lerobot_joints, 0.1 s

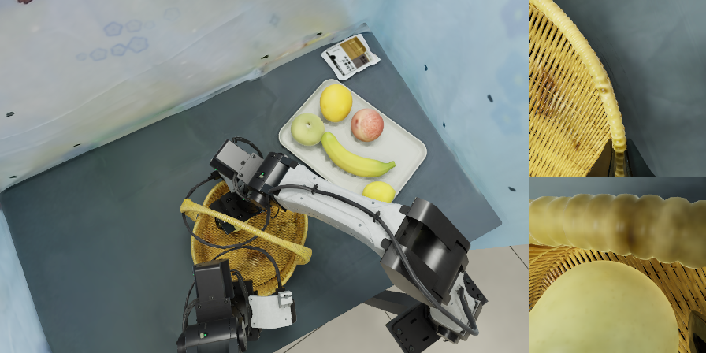R joints 24 126 96 -47 -20 24, 406 12 49, 5 40 -91, 4 -91 -40, 87. L joints -23 89 55 -48 16 92, 243 78 77, 1 -30 -96, -89 42 -14, 7. Camera 275 23 841, 20 -13 -97, -55 -84 0
{"right_j1.pos": 23.7, "right_j2.pos": 126.1, "right_j3.pos": 96.0, "right_j4.pos": -46.9, "right_j5.pos": -20.4, "right_j6.pos": 24.4, "right_grip.pos": 89, "left_j1.pos": -23.2, "left_j2.pos": 88.7, "left_j3.pos": 55.0, "left_j4.pos": -48.5, "left_j5.pos": 15.5, "left_j6.pos": 92.1, "left_grip.pos": 7}

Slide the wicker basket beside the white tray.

{"right_j1.pos": 23.6, "right_j2.pos": 125.4, "right_j3.pos": 97.5, "right_j4.pos": -51.2, "right_j5.pos": -20.5, "right_j6.pos": 24.3, "right_grip.pos": 88, "left_j1.pos": -23.2, "left_j2.pos": 88.7, "left_j3.pos": 55.0, "left_j4.pos": -48.5, "left_j5.pos": 15.5, "left_j6.pos": 92.1, "left_grip.pos": 1}
